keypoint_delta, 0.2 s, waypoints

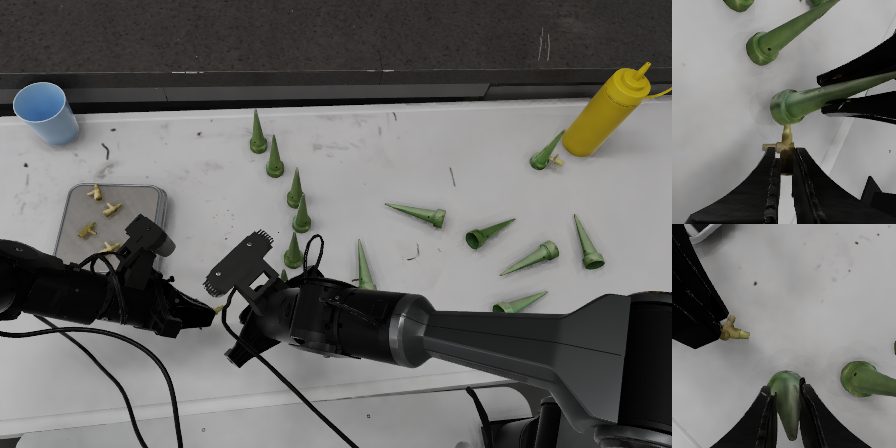R -46 634 185, -36 89 27, 64 2 77, 13. L -116 634 180, 75 66 2, 55 -61 -56, 7. Camera 718, 8 89 44, 100 -9 0

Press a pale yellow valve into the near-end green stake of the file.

R494515492528504526517502501 L500500500496505504504496496
